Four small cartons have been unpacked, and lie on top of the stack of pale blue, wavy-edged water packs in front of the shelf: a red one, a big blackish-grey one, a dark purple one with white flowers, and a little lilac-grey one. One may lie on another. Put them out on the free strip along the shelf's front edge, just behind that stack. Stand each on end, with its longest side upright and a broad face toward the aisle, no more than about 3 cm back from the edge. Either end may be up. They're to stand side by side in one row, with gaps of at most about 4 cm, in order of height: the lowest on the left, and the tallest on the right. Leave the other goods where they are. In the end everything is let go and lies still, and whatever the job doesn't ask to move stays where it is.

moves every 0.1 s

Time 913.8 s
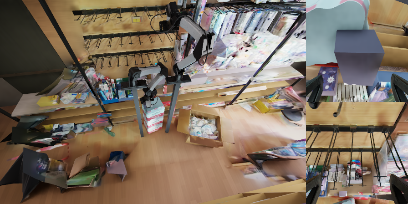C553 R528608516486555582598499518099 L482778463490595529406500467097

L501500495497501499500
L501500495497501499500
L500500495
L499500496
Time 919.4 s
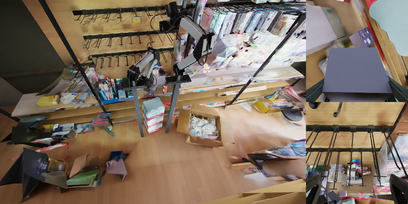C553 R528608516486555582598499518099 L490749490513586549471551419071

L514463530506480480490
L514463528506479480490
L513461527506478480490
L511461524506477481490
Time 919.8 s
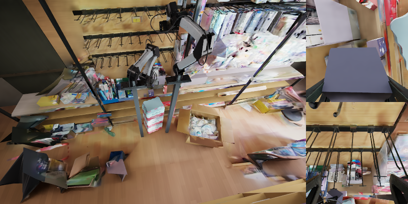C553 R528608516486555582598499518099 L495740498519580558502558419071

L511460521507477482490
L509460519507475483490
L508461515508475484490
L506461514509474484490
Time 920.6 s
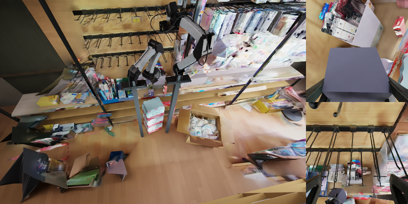C553 R528608516486555582598499518099 L502724503513567573552558438071

L501465510514473483490
L502466510514474483490
L502469509515474483490
L503470510516474482490
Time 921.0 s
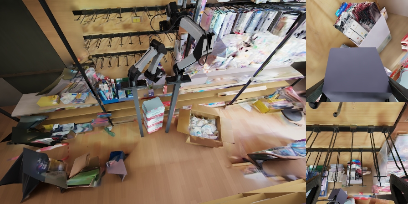C553 R528608516486555582598499518099 L504720503505559580571555456071

L503477510517474481490
L502482508517474481490
L503489508517475481490
L502496506516476482490
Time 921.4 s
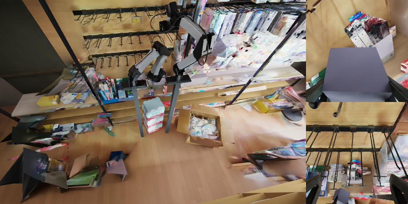C553 R528608516486555582598499518099 L509718505498548588588543479071

L504505508516477481490
L507511510516478480490
L508519512513481482490
L507524513511483484490
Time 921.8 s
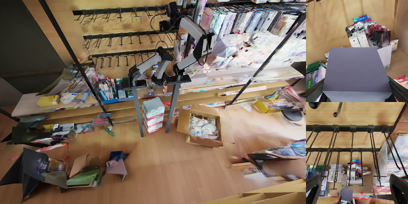C553 R528608516486555582598499518099 L514726508490540591596527499071

L507526513510485485490
L505528513508488487490
L504529512506490490490
L502529512504491492490
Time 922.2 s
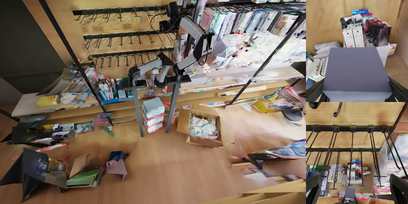C553 R528608516486555582598499518099 L518739511488538592599513508070

L501530513503492493490
L500531513503493493490
L496520511502494495490
L494520510501495497490
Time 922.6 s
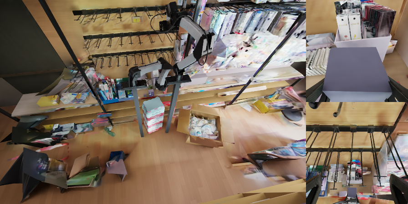C553 R528608516486555582598499518099 L520749513487538592599506511070

L496521512501495497490
L497526513500496496490
L494528511499496497490
L493528511499496497490
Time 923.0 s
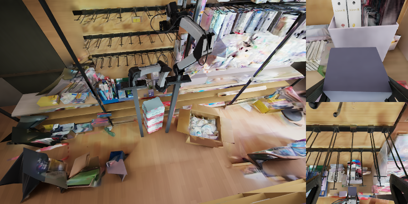C553 R528608516486555582598499518099 L520760516487541590599502513070

L494526511499497497490
L495524511499497497490
L495523510499497498490
L495523510499498498490
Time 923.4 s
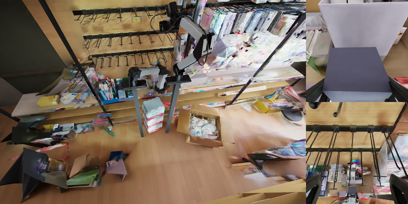C553 R528608516486555582598499518099 L520771517488544589599499514070

L494520509
L494513508
L494510507501498500490
L496507507
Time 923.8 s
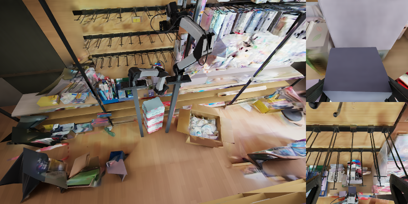C553 R528608516486555582598499518099 L519777518489546588599497513070

L497506508
L495506507501497501490
L495504507501497501490
L495503507502497501490
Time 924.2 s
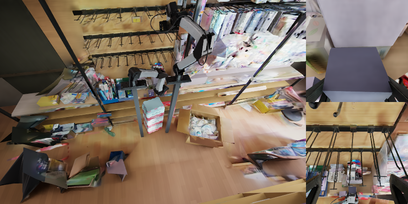C553 R528608516486555582598499518099 L519781518490547588599497513070

L496503507502497501490
L496503507502497501490
L495500506502497501490
L495499505502497501490
